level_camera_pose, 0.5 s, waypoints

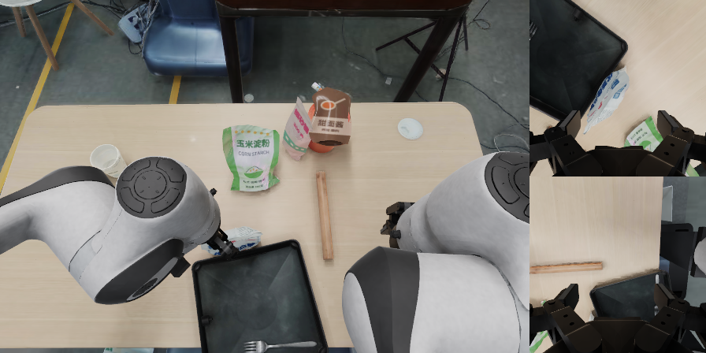R 202 562 91, 1 100 0, -4 0 -100, 85. L -112 641 157, 2 100 10, -74 -5 68, 85. Camera 882, -1 92 39, 100 1 0
R551641273501600500496500400085 L472660289502600510426495568085

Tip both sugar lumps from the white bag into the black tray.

L483667289500599514473486595085
